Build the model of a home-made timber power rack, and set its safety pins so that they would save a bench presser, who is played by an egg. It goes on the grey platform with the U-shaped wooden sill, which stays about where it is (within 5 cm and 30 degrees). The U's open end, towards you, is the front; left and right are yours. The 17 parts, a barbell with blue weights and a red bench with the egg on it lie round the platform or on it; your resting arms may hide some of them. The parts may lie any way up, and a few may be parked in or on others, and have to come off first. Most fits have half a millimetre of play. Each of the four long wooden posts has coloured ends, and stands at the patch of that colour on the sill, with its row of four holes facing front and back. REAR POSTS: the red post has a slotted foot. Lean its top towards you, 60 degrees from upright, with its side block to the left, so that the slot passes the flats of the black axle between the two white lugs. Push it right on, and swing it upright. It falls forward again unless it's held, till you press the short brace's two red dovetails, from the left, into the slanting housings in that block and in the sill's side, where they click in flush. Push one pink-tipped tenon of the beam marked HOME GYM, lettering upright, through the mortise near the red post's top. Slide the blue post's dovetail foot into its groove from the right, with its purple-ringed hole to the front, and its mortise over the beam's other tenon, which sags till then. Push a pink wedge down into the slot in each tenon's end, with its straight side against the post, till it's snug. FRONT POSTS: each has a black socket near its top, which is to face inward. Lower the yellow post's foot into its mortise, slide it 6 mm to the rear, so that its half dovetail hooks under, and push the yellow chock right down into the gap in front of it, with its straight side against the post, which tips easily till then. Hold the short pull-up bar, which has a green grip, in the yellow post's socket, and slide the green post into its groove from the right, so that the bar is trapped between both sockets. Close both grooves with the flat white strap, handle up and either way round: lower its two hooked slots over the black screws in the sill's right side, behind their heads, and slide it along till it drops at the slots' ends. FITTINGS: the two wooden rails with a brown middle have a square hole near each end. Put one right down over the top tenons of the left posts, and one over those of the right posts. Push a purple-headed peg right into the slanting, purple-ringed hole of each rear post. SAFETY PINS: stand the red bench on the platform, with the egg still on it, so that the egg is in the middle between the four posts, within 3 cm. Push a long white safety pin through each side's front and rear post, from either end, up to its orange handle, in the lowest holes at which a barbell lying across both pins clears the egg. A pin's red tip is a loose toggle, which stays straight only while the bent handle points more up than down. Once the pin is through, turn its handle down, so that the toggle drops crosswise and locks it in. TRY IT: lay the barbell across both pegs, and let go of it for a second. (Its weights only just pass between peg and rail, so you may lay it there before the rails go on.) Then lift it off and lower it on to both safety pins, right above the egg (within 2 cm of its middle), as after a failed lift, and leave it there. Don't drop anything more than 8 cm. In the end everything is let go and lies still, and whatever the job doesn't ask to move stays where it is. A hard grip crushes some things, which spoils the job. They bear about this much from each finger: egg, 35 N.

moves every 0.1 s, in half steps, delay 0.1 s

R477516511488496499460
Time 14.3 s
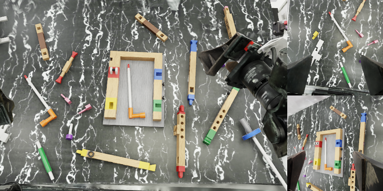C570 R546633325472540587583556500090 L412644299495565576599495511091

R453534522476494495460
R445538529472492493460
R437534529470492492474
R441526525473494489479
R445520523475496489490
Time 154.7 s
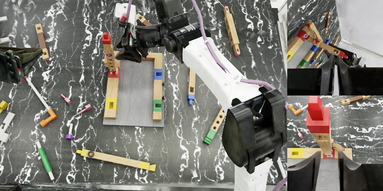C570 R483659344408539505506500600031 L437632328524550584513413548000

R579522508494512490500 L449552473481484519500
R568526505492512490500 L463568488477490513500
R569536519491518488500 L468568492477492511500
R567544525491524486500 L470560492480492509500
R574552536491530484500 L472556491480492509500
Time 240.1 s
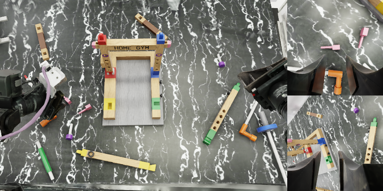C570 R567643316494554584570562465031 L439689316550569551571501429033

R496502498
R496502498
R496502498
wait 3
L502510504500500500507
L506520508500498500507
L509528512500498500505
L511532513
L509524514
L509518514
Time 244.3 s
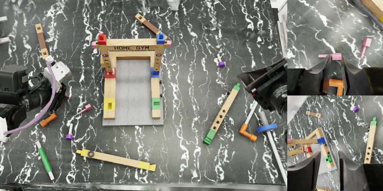C570 R567643316494555583570562464031 L442686322550566556574501433015

L510408495492476454490
L514408497491476448490
L520406499489476446490
L522406501489478444490
L524406503489478444490
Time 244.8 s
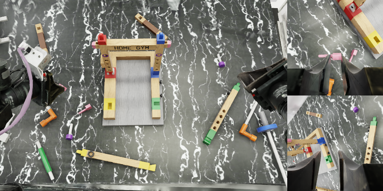C570 R567643316494555583570562464031 L444671323555554563582479447015

L526406505489480442490
L526406507489480442490
L527402513491482442490
L525400519491482444490
L527398521491484444490
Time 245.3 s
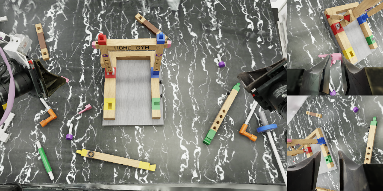C570 R567643316494555583570562464031 L448657324561542567577447464015

L529400521491484444490
L529402521491486442490
L531408522491488442490
L529410527489490442490
L532414530489490444490
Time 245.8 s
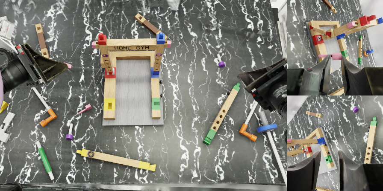C570 R567643316494555583570562464031 L452644329564530571559422479015

L534418532489492444490
L536424530489494446490
L534428530491496448490
L532432530494496452490
L529436529496496456490
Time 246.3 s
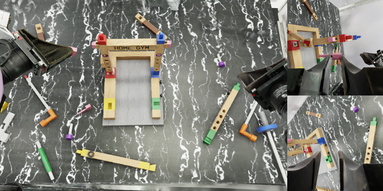C570 R567643316494555583570562464031 L458637334567520572537407492015

L527442527498498462490
L523448525500498466490
L517454523502496470490
L515458521505496474490
L515462519507496478490
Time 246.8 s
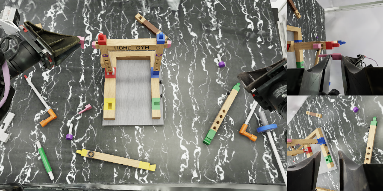C570 R567643316494555583570562464031 L463633338569512571518402499015

L515466517505496480490
L515470517505498480490
L513472515505498482490
L509474514507496484490
L509476512509496486490
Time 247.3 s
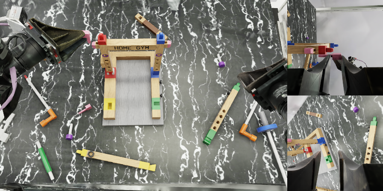C570 R567643316494555583570562464031 L466631340570507571507400502015

L510478509509496486490
L510484509509498488490
L506490506508498492490
L500490504508498496490
L496490500508496498490
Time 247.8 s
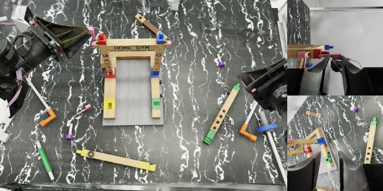C570 R567643316494555583570562464031 L468630342570502571501400501015

L496490500508498498490
L496492500508498500490
L498494498506498500490
L498496498
hold
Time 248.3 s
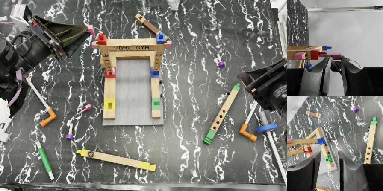C570 R567643316494555583570562464031 L468628342570499571500400499015

hold
L498504498
hold
hold
hold
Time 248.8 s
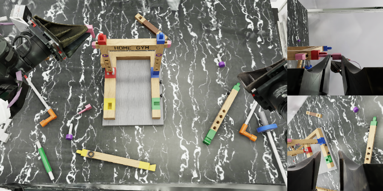C570 R567643316494555583570562464031 L468629342570499572500400499016

hold
L502506500
L504512500502498502490
L506518500
L508520502
L508518502504498504490
L508520504504498504490
L508524504504498504490
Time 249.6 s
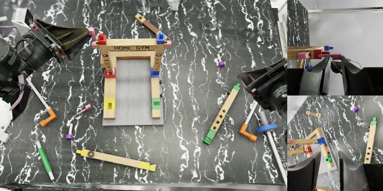C570 R567643316494555583570562464031 L469631341569498573500400498016

L508524504
L506520504
L504512504
L504508504
L504508504
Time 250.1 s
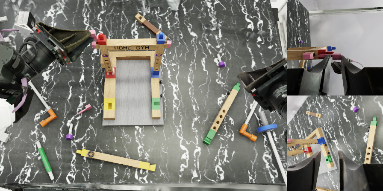C570 R567643316494555583570562464031 L469633341568498573500400497016

L504508504
L504508504
L502506502
hold
hold
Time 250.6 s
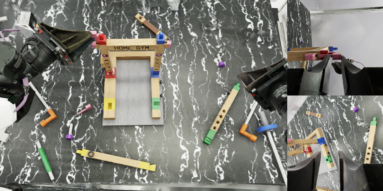C570 R567643316494555583570562464031 L470634342568499573502400497016

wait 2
L500500500
L500504500
L500508502
L500512502
L500514500
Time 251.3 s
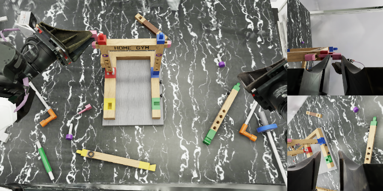C570 R567643316494555583570562464031 L470635342568498573502400496016

L500516498
L500512498
L500510498
L500512498
L500516498496500502490
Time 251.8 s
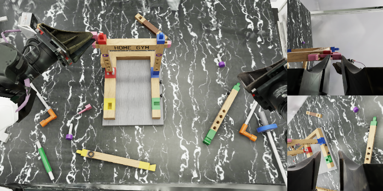C570 R567643316494555583570562464031 L470636342568498573502400496016

L500514498
L500512498
L500512498
L500512498
L500512498
L500512498
L500510500
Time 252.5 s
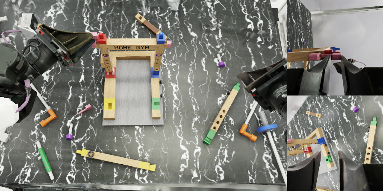C570 R567643316494555583570562464031 L470637342568498573502400496016

L500508500
L500504500
hold
hold
hold
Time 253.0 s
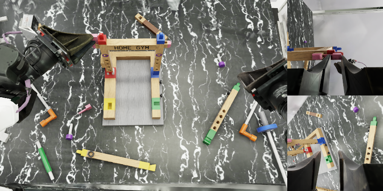C570 R567643316494555583570562464031 L470638342568500573503400498016

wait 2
L498502500
L498506502
L496510502504502500490
L496514502
L496508502
L496498502506500498490
L496490500508500498490
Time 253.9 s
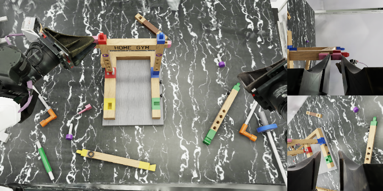C570 R567643316494555583570562464031 L470641342568501573503400499016

L496490500508500498490
L496490500506500498490
L496490502506500500490
L496492502
L496494502
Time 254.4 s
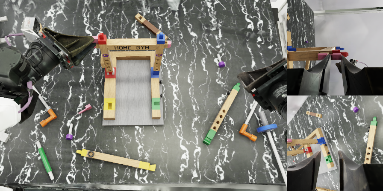C570 R567643316494555583570562464031 L470640342568500573503400497016

L498496500
hold
hold
L500500500500502500514
L500500500500500500511
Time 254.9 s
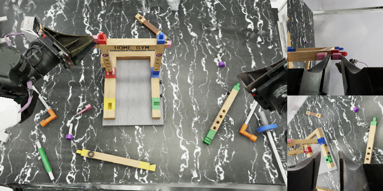C570 R567643316494555583570562464031 L470640342568499573503400496021

L500500500500500500510
L502500500
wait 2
L492500490
L483502483
L475502473
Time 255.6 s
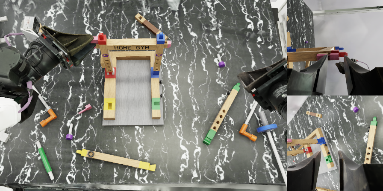C570 R567643316494555583570562464031 L469641342568499573503400497026

L470498465
L461488472492494502500
L455474480488486505500
L457462490479480511500
L464466496467476516500
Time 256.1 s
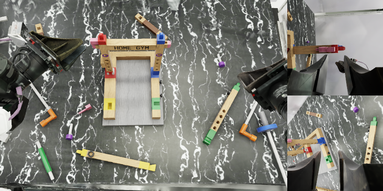C570 R567643316494555583570562464031 L462637337565501576504400498026

L480476503455476520500
L490484506447476525500
L504500502441480527500
L518514493435484527500
L527520487433486527500
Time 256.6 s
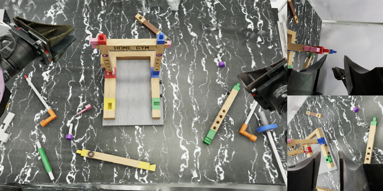C570 R567643316494555583570562464031 L462625339555525580515403520026

L531522488431488528500
L532534496431488526500
L526542501433486523500
L514548495443486519500
L504550492455486512500
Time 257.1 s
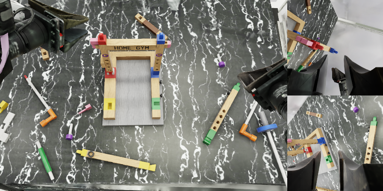C570 R567643316494555583570562464031 L469625342549551571525414545026

L497546490464488508500
L496536492474488505500
L500524498480490503500
L504518500484492501500
L504514502486492501500
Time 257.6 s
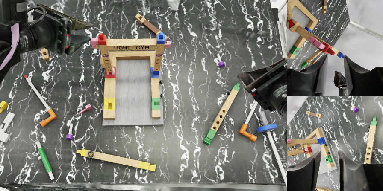C570 R567643316494555583570562464031 L469632342544563564526422558026

L506512502486492501500
L504508498488492501500
L504502496490494501500
L502498494492494500500
L502498494494494500500
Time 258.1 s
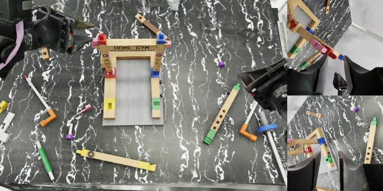C570 R567643316494555583570562464031 L469633343544564563525424560026

L502498494494494500500
L502500494494494500500
L502498494494496500500
L500498496
hold
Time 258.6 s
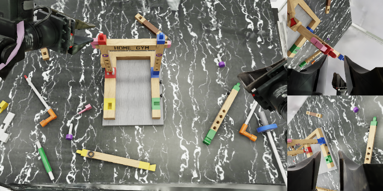C570 R567643316494555583570562464031 L470633342542566563524425562026

L498504500
L500504500
hold
hold
hold
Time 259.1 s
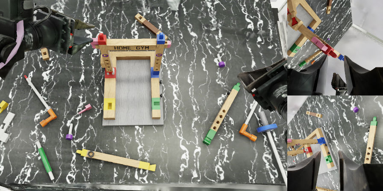C570 R567643316494555583570562464031 L470633342542567562523426563026

hold
hold
L500498500502500500473
L500498500502500500473
L500498500502500500483
hold
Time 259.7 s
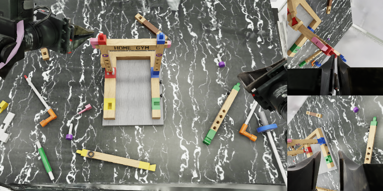C570 R567643316494555583570562464031 L470633342542567562523426563000

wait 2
L500508500
L502520500
L502530498500502498500
L500538496
L500530498
L500522498
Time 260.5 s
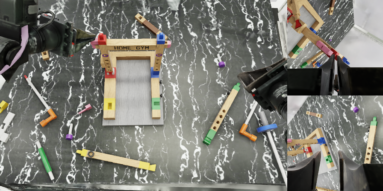C570 R567643316494555583570562464031 L470639342541568561524427564000

L500516498
L500516498
L500510496
L497516490498500500500
L493522486494500502500
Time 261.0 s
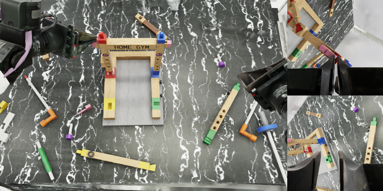C570 R567643316494555583570562464031 L470641343542565563523425562000

L491528484492500504500
L491530484490500505500
L491530484490500505500
L491530482490500505500
L491530484490500505500
L491530484490500505500
L491530484490500505500
L491530482490500505500
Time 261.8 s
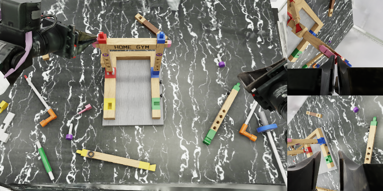C570 R567643316494555583570562464031 L470641343542565563523425562000

L491528484490500505500
L493528486490500505500
L494528490490500505500
L494526490490500505500
L495526490490500505500
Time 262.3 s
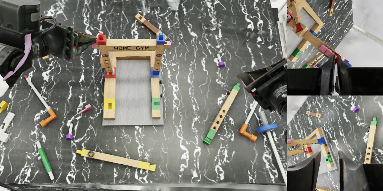C570 R567643316494555583570562464031 L470641342542565563523425562000

L495526490490500505500
L496524492490500505500
L496522492490500505500
L496522492492500504500
L496522492492500504500
L496522492492500504500
L496522492492500504500
L496522492492500504500
L496522494492500504500
L496522494492500504500
L496522494492500504500
L496522492492500504500
L496526492490500505500
L494532490490500506500
L494530490490500506500
L494530490490500506500
L494530490490500506500
L494530492490500506500
L494530492490500506500
L494530492490500506500
L494530492490500506500
L494530492490500506500
L494530492490500506500
L494530492490500506500
L494530492490500506500
L494530492490500506500
L494530492490500506500
L494530492490500506500
L494530492490500506500
L496512494494500504500
L498494498498500502500
L498476498
L496460500500500500500
L482448503
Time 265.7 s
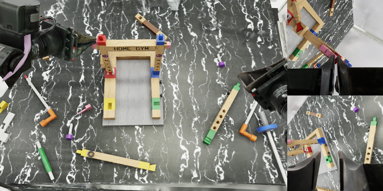C570 R567643316494555583570562464031 L469641341542567562524426564000

L470440508
L456450502504502506500
L446460497503504510500
L463470490503514512500
L479482485503522512500
